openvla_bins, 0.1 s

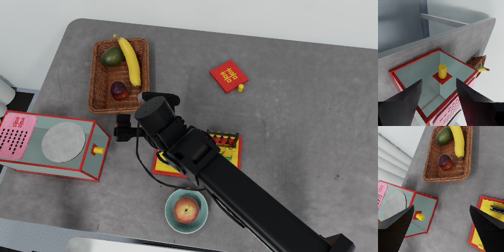R -121 -8 608, -52 -23 82, 84 0 54, 84. L -570 56 669, 39 -30 87, 9 -93 -36, 49. Camera 765, 0 -38 -92

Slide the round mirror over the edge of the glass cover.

117 131 130 122 123 137 245 128 128 128 128 128 128 144
